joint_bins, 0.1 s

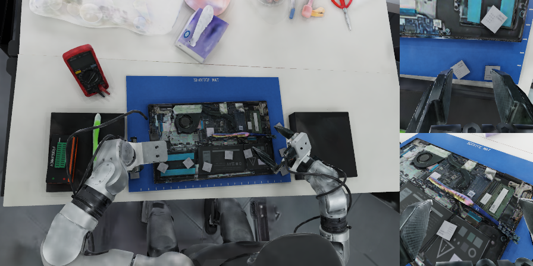R joints -9 -40 -8 -28 32 49 36, 294 -138 91, 65 61 -45, 65 -75 -8, 86. L joints -45 84 -42 -17 -22 33 -63, 247 197 67, 6 -29 -95, -99 -11 -3, 39. Camera 150 200 858, 20 -20 -96, -3 -98 19

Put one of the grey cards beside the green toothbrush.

128 128 128 128 128 128 128 255 123 124 124 129 136 120 121 119
